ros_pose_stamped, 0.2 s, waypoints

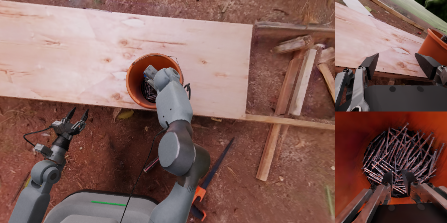R 605 -161 41, 7 16 -99, 83 -56 -3, 20. L 452 162 156, 90 -21 -38, -5 -91 40, 74. Camera 418 -228 1166, 7 0 -100, 11 -99 0
right_pose: {position: {x: 0.6051, y: -0.1611, z: 0.0413}, orientation: {x: -0.881, y: -0.465, z: -0.067, w: 0.053}}
right_gripper: {position: 0.0201}
left_pose: {position: {x: 0.4521, y: 0.1616, z: 0.1559}, orientation: {x: 0.824, y: 0.091, z: 0.527, w: 0.187}}
left_gripper: {position: 0.0745}

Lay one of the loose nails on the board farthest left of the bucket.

right_pose: {position: {x: 0.6041, y: -0.1605, z: 0.0376}, orientation: {x: -0.881, y: -0.466, z: -0.067, w: 0.054}}
right_gripper: {position: 0.0164}
left_pose: {position: {x: 0.4680, y: 0.1396, z: 0.1755}, orientation: {x: 0.822, y: 0.143, z: 0.498, w: 0.238}}
left_gripper: {position: 0.0624}
